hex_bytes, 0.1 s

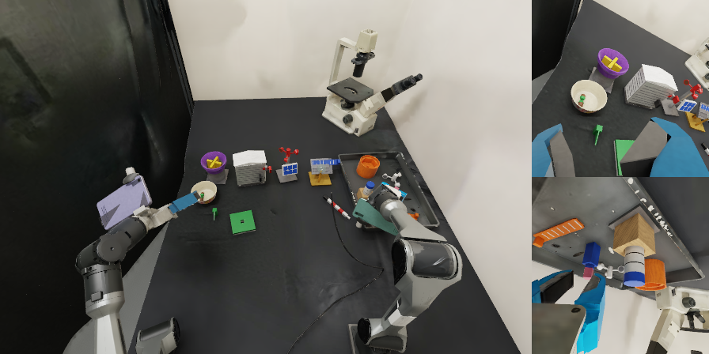R 483 760 585, 54 65 54, -73 4 68, 32. L -262 589 444, 16 47 87, 88 -46 8, 126. Camera 858, -1 75 66, 100 1 0

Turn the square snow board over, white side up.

7EF80F7607F17EB809C7C80080080080080080029A
